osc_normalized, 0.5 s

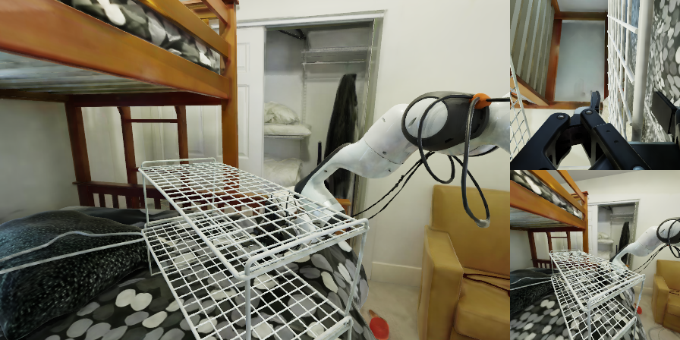R 587 250 211, -11 99 2, -1 2 -100, 51. Camera 69 523 562, 84 -49 -21, -50 -86 1

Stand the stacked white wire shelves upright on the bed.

[0.041, -0.385, 0.034, 0.000, 0.000, 0.000, -1.00]
